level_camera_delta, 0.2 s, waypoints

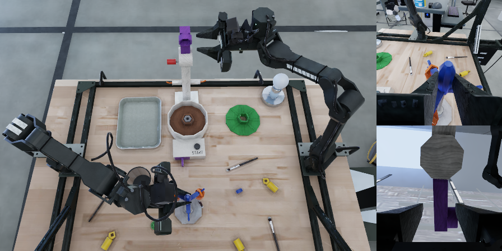R 32 652 585, -100 0 -3, 3 8 -100, 48. L -10 773 131, 89 45 4, 5 1 -100, 18. Camera 1020, -1 91 42, 100 1 0

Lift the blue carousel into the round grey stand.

R500500500500500500501 L500500500500500500520
